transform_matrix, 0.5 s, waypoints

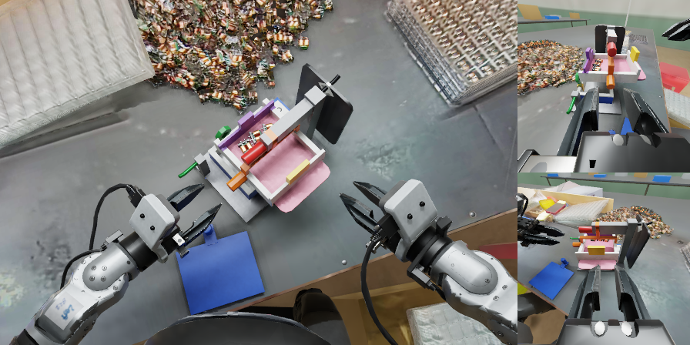R 240 -120 179, 66 63 -40, 69 -72 0, 19. L 240 80 130, 67 -70 -25, -72 -70 3, 34. Camera 107 3 718, 28 0 -96, 2 -100 0
right matrix: 0.291 0.691 0.661 0.240 0.276 -0.723 0.634 -0.120 0.916 -0.002 -0.401 0.179; gripper: 0.019
left matrix: 0.193 -0.717 0.670 0.240 -0.161 -0.696 -0.699 0.080 0.968 0.028 -0.250 0.130; gripper: 0.034

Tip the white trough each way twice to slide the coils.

right matrix: 0.291 0.692 0.661 0.240 0.277 -0.722 0.634 -0.120 0.916 -0.001 -0.402 0.179
left matrix: 0.177 -0.722 0.669 0.252 -0.186 -0.691 -0.698 0.064 0.967 -0.001 -0.256 0.114
